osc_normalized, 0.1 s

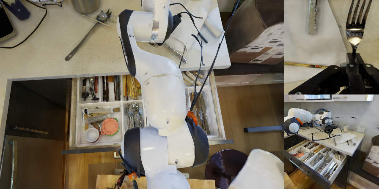R 807 106 69, 17 13 -98, -82 57 -6, 7. Camera 275 83 858, 28 2 -96, 7 -100 0

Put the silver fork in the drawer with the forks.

[0.001, 0.002, 0.001, 0.000, 0.000, 0.000, 0.99]
